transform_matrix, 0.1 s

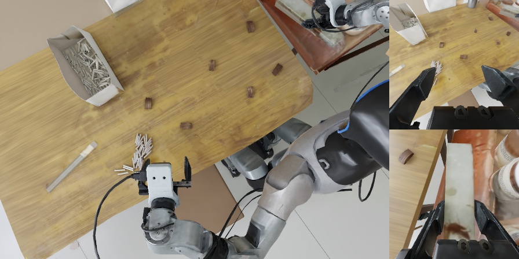R 341 -231 30, 58 16 -80, 26 -97 -1, 46. L 164 353 144, 70 -39 -60, -47 -88 2, 82. Camera 116 299 742, 14 -7 -99, -50 -87 -1
right matrix: 0.773 0.256 0.581 0.341 0.200 -0.967 0.160 -0.231 0.602 -0.007 -0.798 0.030; gripper: 0.046
left matrix: 0.537 -0.470 0.701 0.164 -0.268 -0.883 -0.387 0.353 0.800 0.020 -0.599 0.144; gripper: 0.082

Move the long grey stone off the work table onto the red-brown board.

right matrix: 0.723 0.230 0.651 0.356 0.165 -0.973 0.161 -0.231 0.671 -0.009 -0.742 0.040; gripper: 0.000
left matrix: 0.537 -0.470 0.701 0.164 -0.268 -0.882 -0.387 0.353 0.800 0.020 -0.600 0.144
